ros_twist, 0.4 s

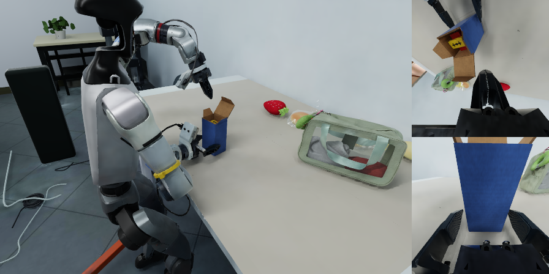R 274 8 42, 97 25 -5, 25 -97 2, 81. L 315 84 177, 33 -24 -91, 11 97 -21, 0. Camera -60 -638 483, 38 77 -50, 90 -45 0

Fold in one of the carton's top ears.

right_twist: {linear: {x: 0.000, y: 0.000, z: 0.000}, angular: {x: 0.00, y: 0.00, z: 0.00}}
right_gripper: {position: 0.082}
left_twist: {linear: {x: -0.022, y: -0.054, z: 0.012}, angular: {x: 0.03, y: 0.35, z: 0.60}}
left_gripper: {position: 0.000}
